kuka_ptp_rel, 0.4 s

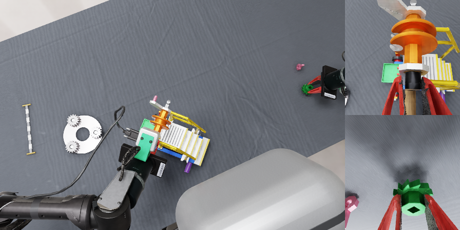R joints 7 89 -69 -6 -45 147, 280 -517 40, 15 19 -97, -80 60 -1, 24. L joints -41 138 -21 45 77 -76, 317 77 265, 48 -51 -71, -73 -68 0, 16. Camera 217 68 923, 21 -10 -97, -44 -90 0

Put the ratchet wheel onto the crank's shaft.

R: PTP_REL {A1 3.37, A2 0.38, A3 0.47, A4 4.14, A5 -2.95, A6 -10.50}
R: GRIP(0.0)
L: GRIP(0.0)
